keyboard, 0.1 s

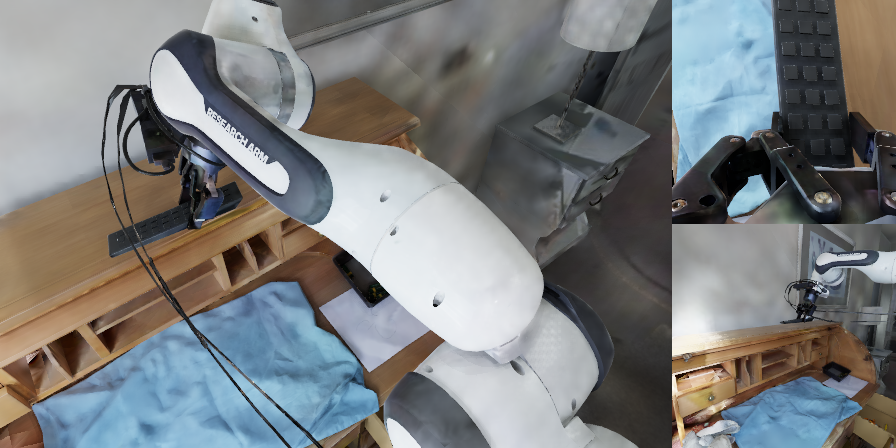R -238 501 488, -39 91 -15, -44 -4 90, 53. Camera 1171, 0 74 68, 100 0 0

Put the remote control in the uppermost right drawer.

> d1 x39
